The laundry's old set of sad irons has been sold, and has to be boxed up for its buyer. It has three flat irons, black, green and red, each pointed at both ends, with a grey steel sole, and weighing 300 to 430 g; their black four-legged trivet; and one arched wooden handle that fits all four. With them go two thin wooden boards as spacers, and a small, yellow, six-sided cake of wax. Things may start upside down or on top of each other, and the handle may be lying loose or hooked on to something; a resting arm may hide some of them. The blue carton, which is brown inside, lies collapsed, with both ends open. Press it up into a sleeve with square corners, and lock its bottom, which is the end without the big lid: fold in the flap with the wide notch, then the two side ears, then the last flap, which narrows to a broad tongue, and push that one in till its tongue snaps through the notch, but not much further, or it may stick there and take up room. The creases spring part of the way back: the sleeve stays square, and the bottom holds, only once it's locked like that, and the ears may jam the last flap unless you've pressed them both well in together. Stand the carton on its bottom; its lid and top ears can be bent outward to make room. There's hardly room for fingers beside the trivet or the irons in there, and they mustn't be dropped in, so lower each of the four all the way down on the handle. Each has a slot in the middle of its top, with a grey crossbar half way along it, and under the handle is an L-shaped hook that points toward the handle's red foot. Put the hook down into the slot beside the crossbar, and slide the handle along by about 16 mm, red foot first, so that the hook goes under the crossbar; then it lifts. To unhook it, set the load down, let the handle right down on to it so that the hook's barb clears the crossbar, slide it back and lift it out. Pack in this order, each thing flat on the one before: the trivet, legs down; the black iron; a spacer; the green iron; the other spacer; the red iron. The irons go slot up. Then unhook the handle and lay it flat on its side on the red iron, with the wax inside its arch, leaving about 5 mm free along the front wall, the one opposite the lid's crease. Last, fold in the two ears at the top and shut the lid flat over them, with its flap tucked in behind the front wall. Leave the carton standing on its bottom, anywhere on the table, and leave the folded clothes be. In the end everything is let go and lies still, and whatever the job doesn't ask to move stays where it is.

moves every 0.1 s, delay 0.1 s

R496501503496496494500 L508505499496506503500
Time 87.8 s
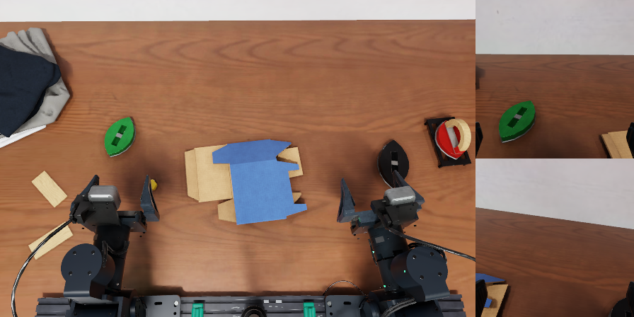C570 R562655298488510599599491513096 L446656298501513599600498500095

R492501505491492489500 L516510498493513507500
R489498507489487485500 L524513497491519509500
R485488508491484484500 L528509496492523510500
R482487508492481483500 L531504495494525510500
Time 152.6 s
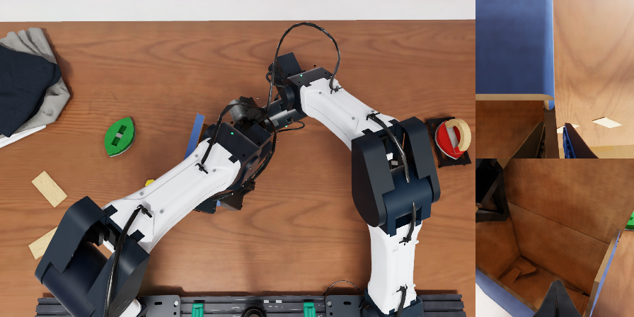C570 R492670321412535469466498594000 L474676296454588507483499401013

R502504500501500497500 L515500495494501473500
R502504500501500497500 L515501495493501473500
R502504500501500497500 L516501495493502472500
R502504500501500497500 L517501495493502471500
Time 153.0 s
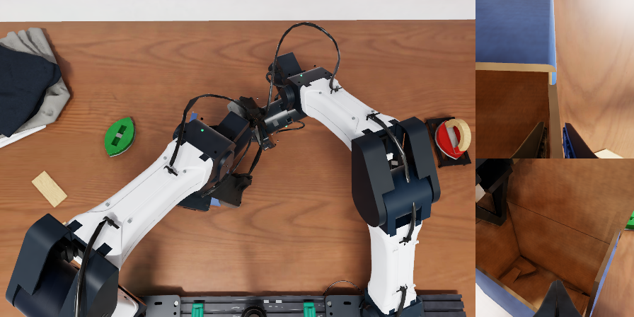C570 R492670321412536469466498594000 L476677295475597502485498401013

R502504500501500497500 L518499495493502471500
R502504500501500497500 L519498495494502472500
R502504500501500497500 L517497496496502478500
R502504500501500497500 L516496496496503477500
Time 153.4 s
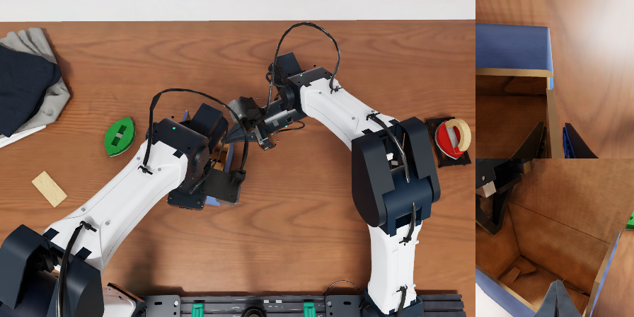C570 R492670321412536469466498594000 L478678294499600495485495401013

R502504500501500497500 L516495498496502475500
R502504500501500497500 L515495498496502472500
R502504500501500497500 L516494498496502470500
R502504500 L514494498496502470500
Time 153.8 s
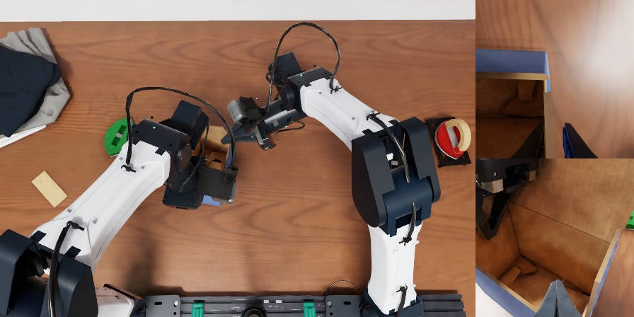C570 R492670321412536469466498594000 L480679293520597490484494401013

R502504500 L513494498495502470500
R502504500 L510495497497503478500
R502504500 L509496498499502486500
R502504500 L508497499499502491487
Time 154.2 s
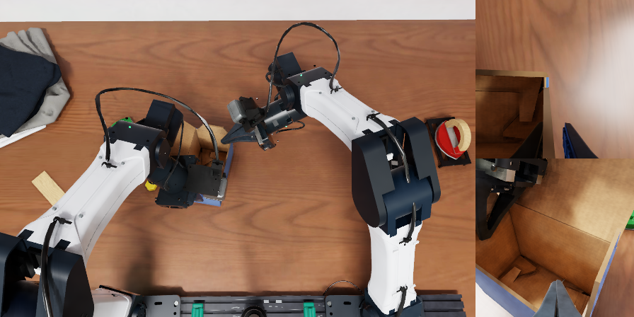C570 R492670321412536469466498594000 L482678293542590487483494402013

R502504500 L507497500499501493487
R501504501 L505499498499501495500
R501504501 L506500498498500496500
R501504501 L506500498498500496500
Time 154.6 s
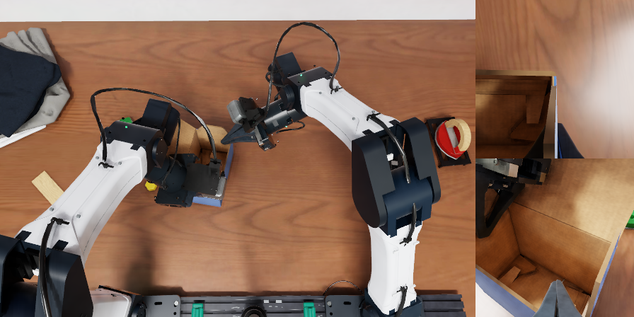C570 R492670321412537469466499594000 L482677294545589488482496402003

R501504501 L506500498498500496498
R501504501 L505500498498500496498
R501504501 L505500498498500496498
R502504501 L505500497498500496498
R502504501 L504500498498500497498
R502505502 L504500498498500497498
R502505502 L504500498498500497498
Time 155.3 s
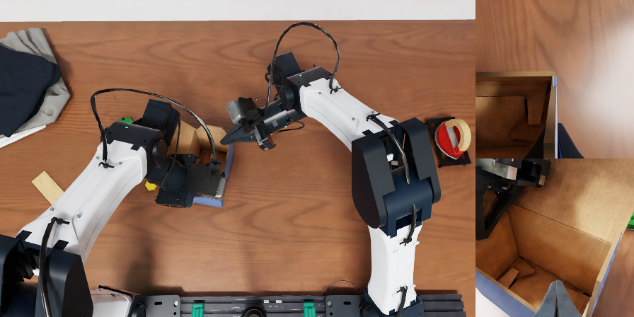C570 R492670321412537469466498594000 L483677294546588488481496402003

R502505502 L504500498498500498498
R502505502 L504500499498499498498
R503505502 L503500499498499498498
R505490502500502497500 L502500500
R507476503500503495500 L501500500499500499498
R507466505500503495500 L500500500500500500498
R512464510502506492500
R517463514503508491500 L498501501
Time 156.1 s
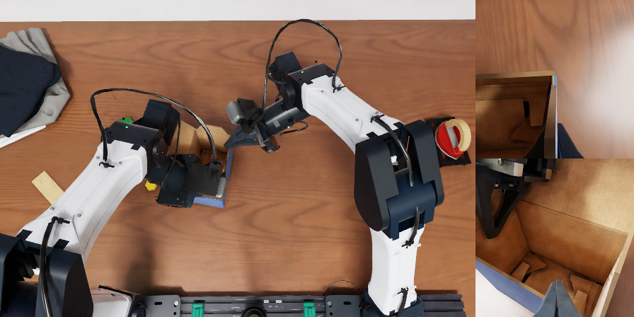C570 R494669318417545467467508594000 L484677293548587487480497402003

R522466515502511489500 L497501501
R524470517502512487500 L497501501
R526475517501513486500 L504495501500498503498
R526476517501513485500 L511489500500497503498
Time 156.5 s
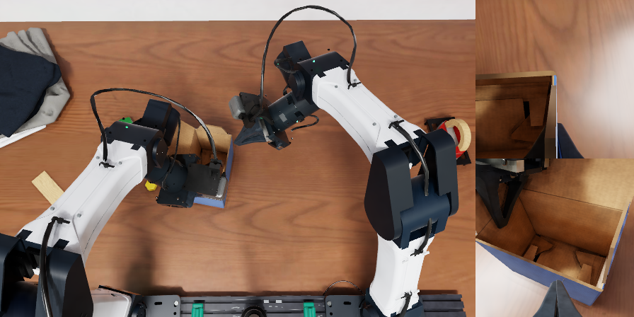C570 R500666319424559472477516596000 L484677293548587487480497402003

R525476517501514485500 L524489501500492502498
R526476517502514485500 L535490502500489502498
R518476516503511492500 L539492501500487501499
R510477514504507498500 L535492502500486502499
